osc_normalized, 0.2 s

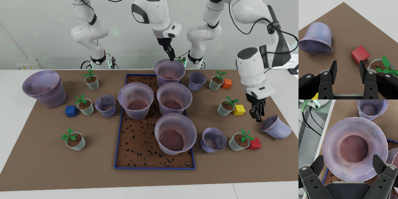R 303 112 264, -16 32 -93, 95 29 -6, 88. L 678 526 183, 43 46 -78, 72 -69 -1, 45. Camera 1003 -44 802, -58 4 -81, 4 100 2

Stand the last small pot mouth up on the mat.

[0.000, 0.000, 0.000, 0.000, 0.000, 0.000, -1.00, -0.026, 0.157, -0.116, 0.036, -0.011, 0.046, -0.01]
